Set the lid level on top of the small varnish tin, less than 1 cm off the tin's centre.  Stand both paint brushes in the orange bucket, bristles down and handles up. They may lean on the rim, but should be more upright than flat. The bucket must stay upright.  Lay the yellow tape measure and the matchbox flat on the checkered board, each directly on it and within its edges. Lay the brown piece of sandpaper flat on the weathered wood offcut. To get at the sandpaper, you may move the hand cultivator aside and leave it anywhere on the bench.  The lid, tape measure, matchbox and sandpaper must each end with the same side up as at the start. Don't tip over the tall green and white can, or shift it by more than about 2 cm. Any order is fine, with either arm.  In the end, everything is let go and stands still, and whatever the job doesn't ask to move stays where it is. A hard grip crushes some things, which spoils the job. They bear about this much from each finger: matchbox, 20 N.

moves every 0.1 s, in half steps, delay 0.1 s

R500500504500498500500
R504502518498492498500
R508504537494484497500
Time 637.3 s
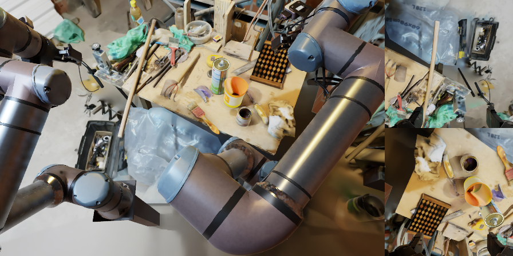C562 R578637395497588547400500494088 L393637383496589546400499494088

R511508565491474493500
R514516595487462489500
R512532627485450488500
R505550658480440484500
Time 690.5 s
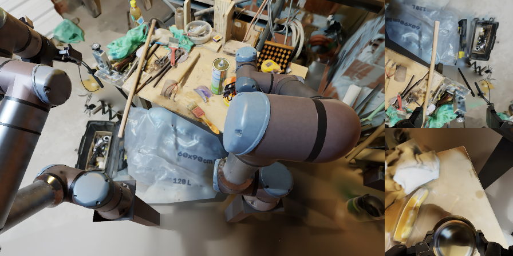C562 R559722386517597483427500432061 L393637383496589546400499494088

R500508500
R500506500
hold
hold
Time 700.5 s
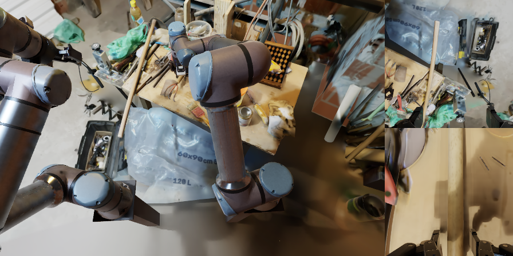C562 R481736451500600500591500457028 L393637383496589546400499494088

R500498500500500500466
R500498500500500500477
R500488500500500500477
R500480500500500500477
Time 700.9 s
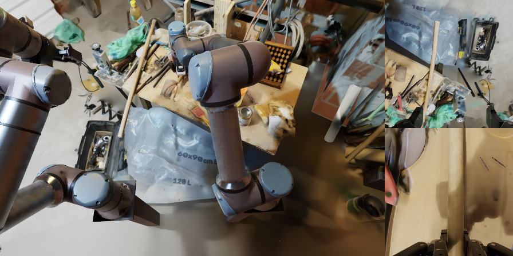C562 R481736451500600500591500458023 L393637383496589546400499494088

R500470500
R500460500
R498456500
R498454500
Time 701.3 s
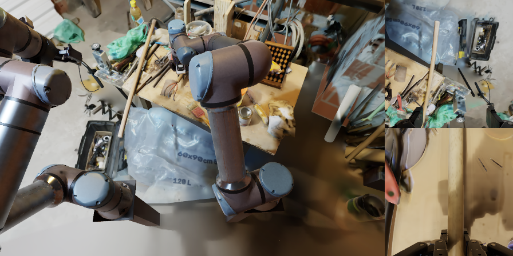C562 R481733451500600499591499458023 L393637383496589546400499494088

R498454500
R498454502
R498454502
R498454502
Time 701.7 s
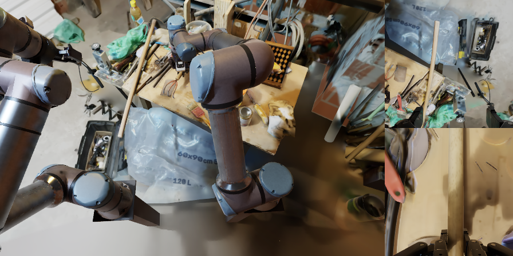C562 R481728451500600499591499458023 L393637383496589546400499494088

R500454500
R500454500
R500464500
R500474500
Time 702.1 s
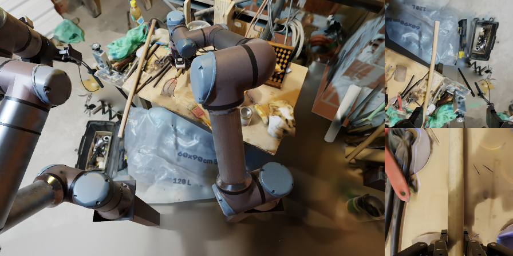C562 R481723451500600499591499458023 L393637383496589546400499494088

R498482500
R498488500
R498492500
hold
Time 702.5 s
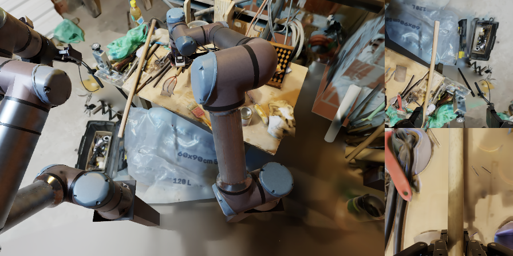C562 R481721451500600500591500458023 L393637383496589546400499494088

hold
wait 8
R511506505500506500490
R536512518500524500490
R570522537500548500490
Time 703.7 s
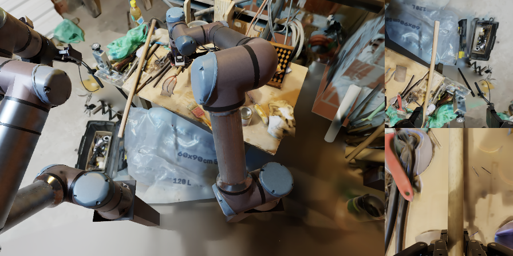C562 R482721452500600500589500455023 L393637383496589546400499494088

R610532555500574500490
R644540567500594500490
R667544573500608500490
R672546568500610500490
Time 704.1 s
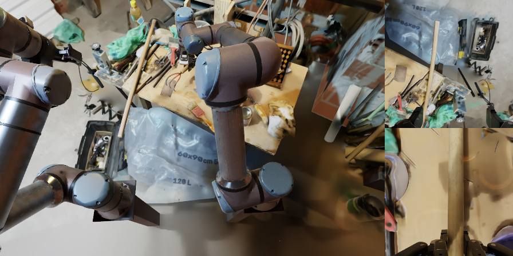C562 R495725458500600500572500431023 L393637383496589546400499494088

R661542559500602500490
R629534545500580500490
R588522529500554500490
R552514517500532500490
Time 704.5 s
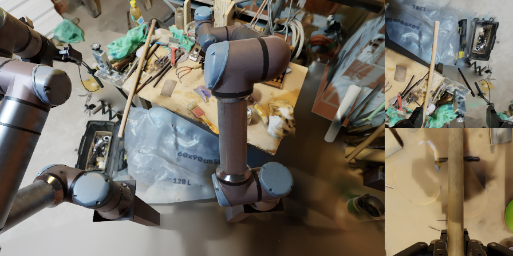C562 R513730465500600500538500408023 L393637383496589546400499494088

R529506509500518500490
R515504504500508500490
R508502501
R504502500
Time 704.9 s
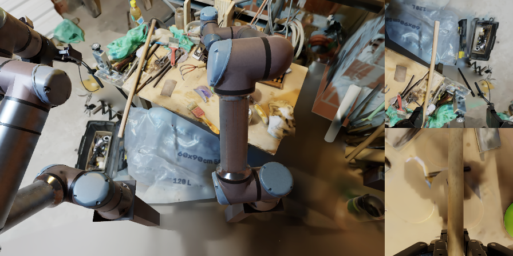C562 R516730466500600500533500406023 L393637383496589546400499494088

hold
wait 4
R500510500
R500530500
R498542500
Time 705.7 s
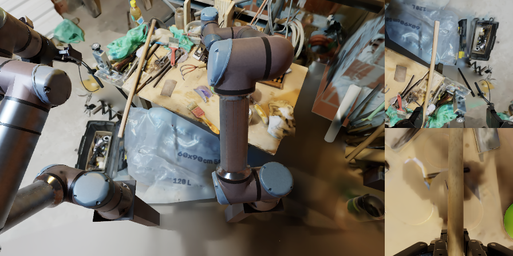C562 R516732466500600500533500406023 L393637383496589546400499494088

R500538500
R500528500
R500516500
R500508500
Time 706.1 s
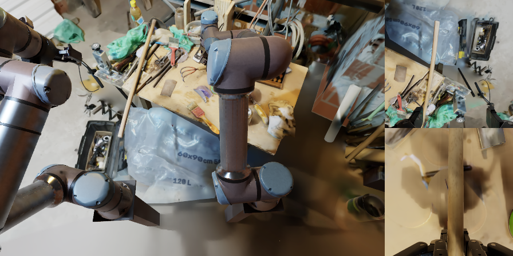C562 R516735466500600500533500406023 L393637383496589546400499494088

R500504500
hold
hold
hold
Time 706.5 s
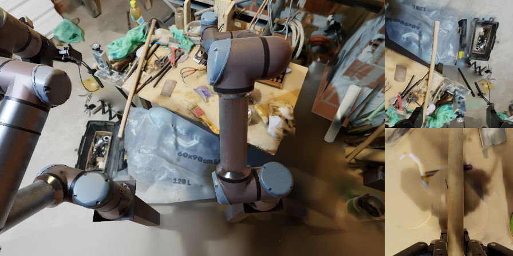C562 R516736466500600500533500406023 L393637383496589546400499494088

hold
R500500500500500500540
R500500500500500500540
R500500500500500500540
R500500500500500500540
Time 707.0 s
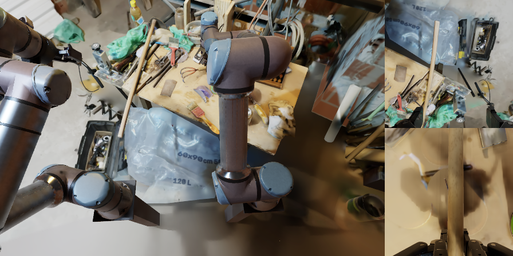C562 R516736466500600500533500406029 L393637383496589546400499494088

R498500500500500500540
R498500500500500500526
R498500500500500500512
R500500500500500500508
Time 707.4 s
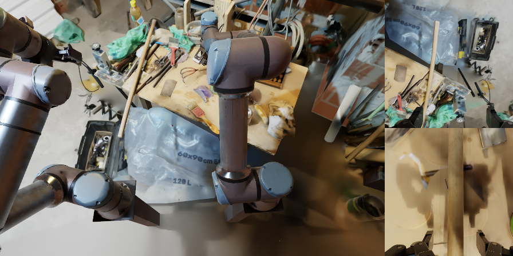C562 R516736466500600500533500406068 L393637383496589546400499494088

hold
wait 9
R500490500
R500480500
R500470500
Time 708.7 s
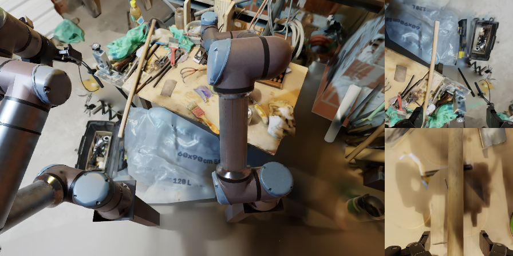C562 R516736466500600500533500406070 L393637383496589546400499494088

R498460502
R498454502
R498452502
R500452502
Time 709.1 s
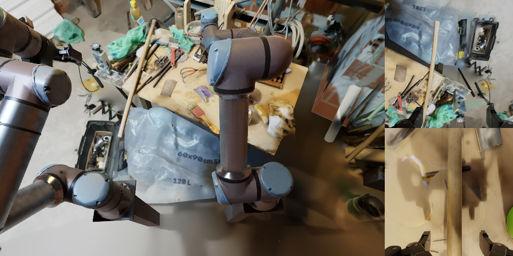C562 R516732466500600500533500406070 L393637383496589546400499494088

R500452502
R500452502
R500452502
R500462502
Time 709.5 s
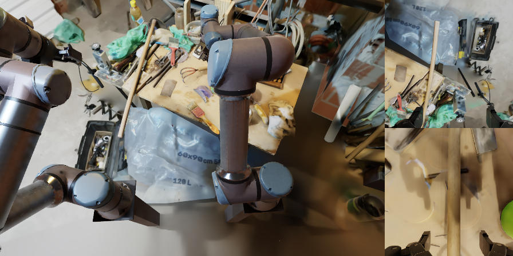C562 R516726466500600500533500406070 L393637383496589546400499494088

R500472502
R500482502
R500488502
R500492502
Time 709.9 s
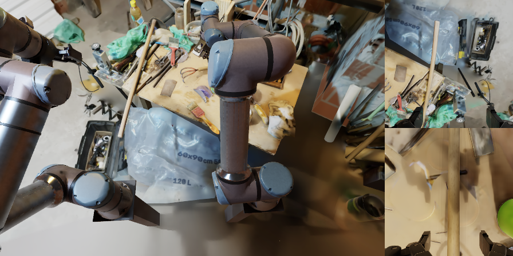C562 R516724466500600500533500406070 L393637383496589546400499494088

R500496502
hold
hold
R487502495500494500500
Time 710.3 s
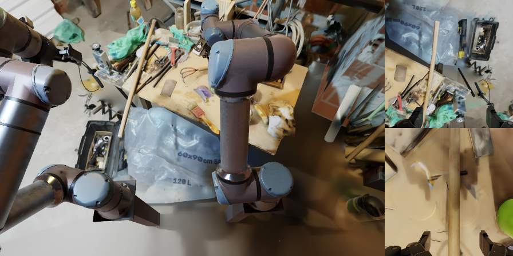C562 R516723466500600500533500406070 L393637383496589546400499494088

R452502481498478500500
R401500460498454500500
R344498434498426500500
R297498407500402500500
R268496382500384500500
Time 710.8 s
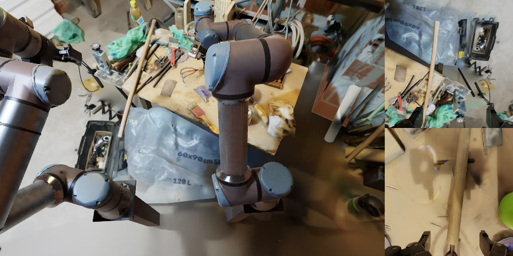C562 R500723460500600500557500418070 L393637383496589546400499494088

R314498399500406500500
R313500387500404500500
R325500384500408500500
R337500385500412500500
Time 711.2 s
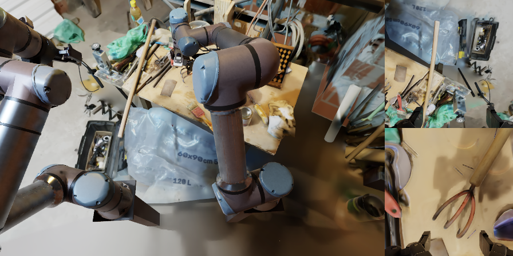C562 R477722447500600500585500448070 L393637383496589546400499494088

R367500402500426500500
R408502429498448500500
R445502456498468500500
R471502475498484500500
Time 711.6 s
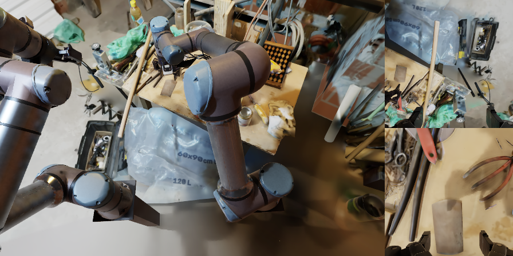C562 R464722438500600500595500469070 L393637383496589546400499494088

R486502485498492500500
R493502493
R498502496
hold
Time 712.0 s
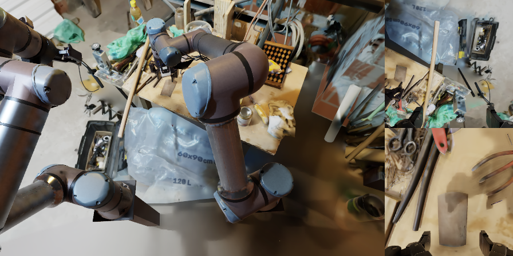C562 R462722436500600500596500473070 L393637383496589546400499494088

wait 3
R500544504
R498622502
R498664498
R500646496
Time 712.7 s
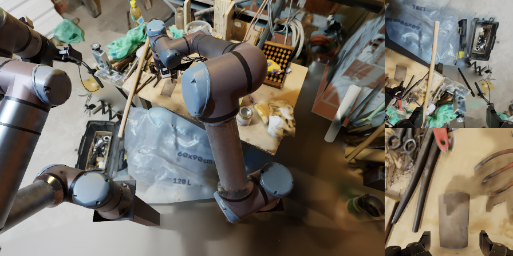C562 R462729436500600500596500473070 L393637383496589546400499494088

R500606496
R501562494
R500534496
R500518496
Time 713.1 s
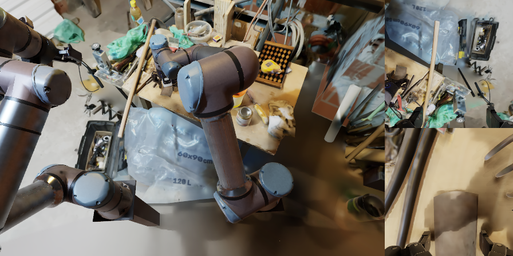C562 R462741436500600500596500473070 L393637383496589546400499494088

R500510498
R500506498
hold
hold
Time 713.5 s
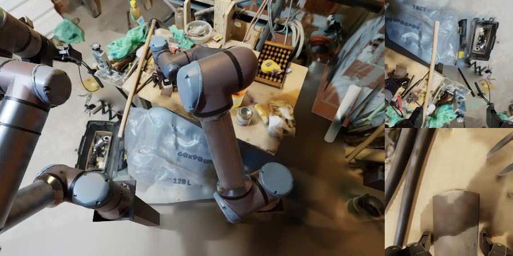C562 R462742436500600500596500473071 L393637383496589546400499494088

R500500498500500500460
R500500498500500500460
R502500498500500500460
hold
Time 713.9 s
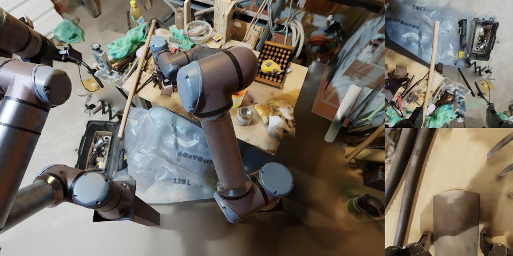C562 R462742436500600500596500473063 L393637383496589546400499494088

R500500500500500500460
R500500500500500500460
R500494500500500500460
R500494500500500500460
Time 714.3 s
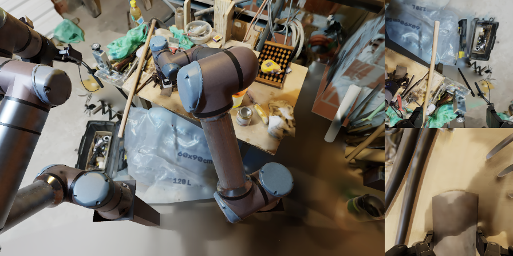C562 R462742436500600500596500473060 L393637383496589546400499494088

R500482500
R502472498
R502460498
R500450500
R500444502
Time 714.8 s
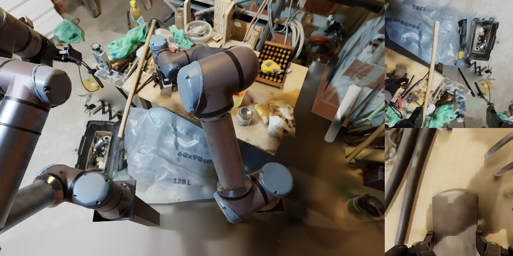C562 R462740436500600500596500473060 L393637383496589546400499494088

R498442502
R498442502
R498442502
R498442502
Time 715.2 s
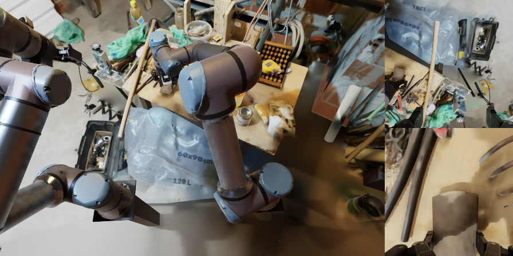C562 R462734436500600500596500473060 L393637383496589546400499494088

R498440502
R500452502
R500464502
R500474502
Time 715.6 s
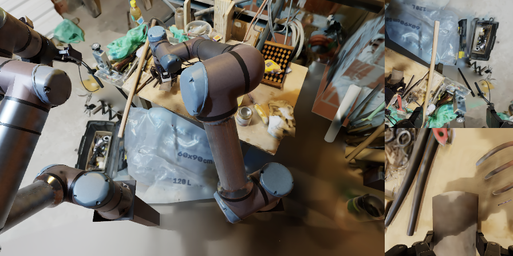C562 R462729435500600500596500473060 L393637383496589546400499494088

R500482502
R498486504
R498488504
R498492504
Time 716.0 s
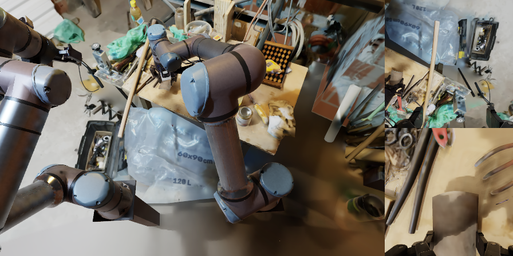C562 R462727436500600500596500473060 L393637383496589546400499494088

R500496502
hold
hold
hold
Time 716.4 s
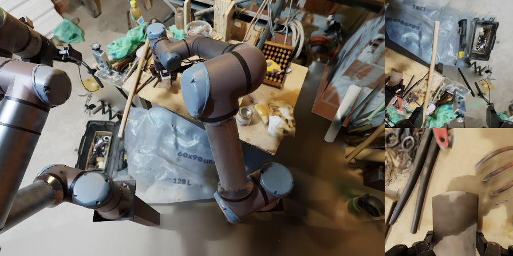C562 R462727436500600500596500473060 L393637383496589546400499494088

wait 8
R509496513498504500490
R536482551498520500490
R582462606498546500490
R638434666500574500490
R624442646500566500490
R676422680500588500490
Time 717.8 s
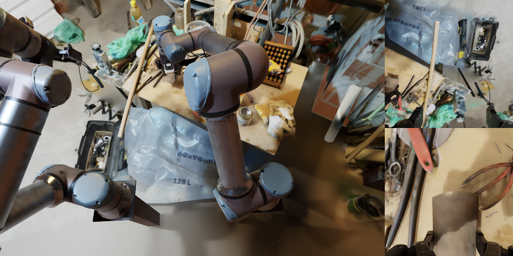C562 R475721451500600500587500451060 L393637383496589546400499494088

R639440634500568500490
R698420664500590500490
R658436624500570500490
R721416649500592500490
